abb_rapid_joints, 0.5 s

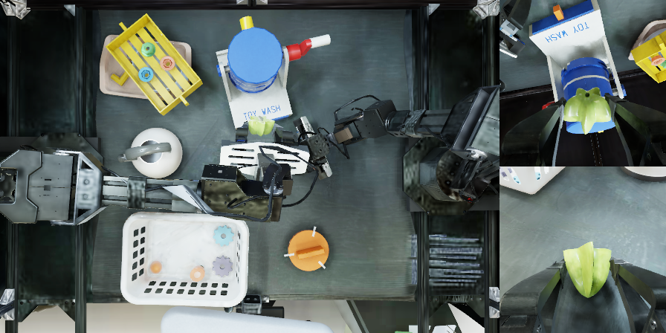R joints -27 22 52 123 56 -165, 27 -64 27, -38 83 -41, 91 41 0, 42. L joints -4 29 -27 33 95 92, 92 -12 205, 56 5 -83, 6 99 10, 41. Camera 8 16 870, 1 -1 -100, 0 -100 1
T_ROB_R: MoveAbsJ [-26.9,21.7,52.0,122.6,56.4,-165.2], vmax, fine, tool0;
T_ROB_R: g_MoveTo 41.8;
T_ROB_L: MoveAbsJ [-3.8,28.5,-27.4,33.3,94.5,91.6], vmax, fine, tool0;
T_ROB_L: g_MoveTo 41.2;

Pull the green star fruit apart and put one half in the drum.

T_ROB_R: MoveAbsJ [-26.9,21.7,52.0,122.6,56.5,-165.2], vmax, fine, tool0;
T_ROB_R: g_MoveTo 0.0;
T_ROB_L: MoveAbsJ [-2.0,41.5,-53.4,45.8,110.0,86.8], vmax, fine, tool0;
T_ROB_L: g_MoveTo 0.0;
